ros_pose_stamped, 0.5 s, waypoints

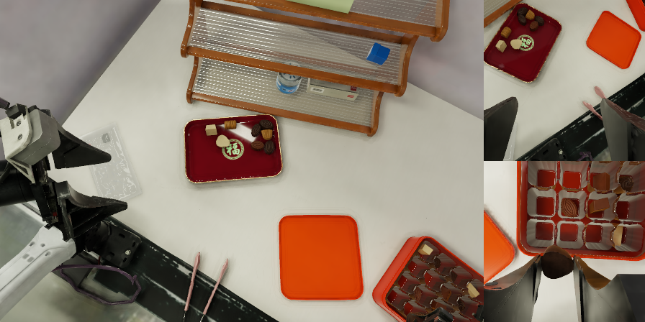R 203 -363 118, 67 -9 -74, -11 -99 2, 31. L 135 213 319, 70 -56 -44, -50 -83 24, 86. Camera 150 -2 761, 23 14 -96, 51 -86 0
right_pose: {position: {x: 0.2034, y: -0.3632, z: 0.1183}, orientation: {x: 0.931, y: -0.050, z: 0.359, w: 0.029}}
right_gripper: {position: 0.0306}
left_pose: {position: {x: 0.1347, y: 0.2128, z: 0.3188}, orientation: {x: 0.832, y: -0.167, z: 0.472, w: 0.240}}
left_gripper: {position: 0.0862}

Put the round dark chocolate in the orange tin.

right_pose: {position: {x: 0.2147, y: -0.4041, z: 0.1176}, orientation: {x: 0.919, y: -0.066, z: 0.389, w: 0.029}}
right_gripper: {position: 0.0253}
